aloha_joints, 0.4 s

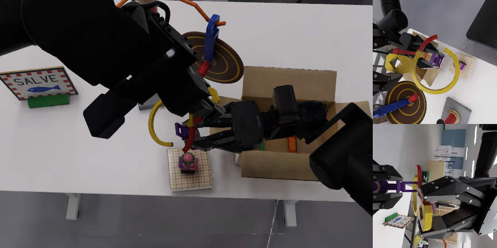R joints -36 -33 57 -85 -38 -15 59, 386 45 254, -20 98 -7, 97 21 13, 24. L joints -96 38 -83 -107 -61 -67 -23, 414 21 335, 20 -47 -86, 86 51 -8, 47. Camera 137 33 861, 40 4 -91, 9 -100 0
[-1.684, 0.669, -1.450, -1.860, -1.069, -1.162, -0.397, 0.45, -0.621, -0.581, 0.995, -1.481, -0.671, -0.262, 1.035, 0.22]

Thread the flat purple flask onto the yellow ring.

[-1.684, 0.669, -1.450, -1.860, -1.069, -1.162, -0.397, 0.03, -0.625, -0.593, 0.993, -1.533, -0.675, -0.223, 1.005, 0.00]
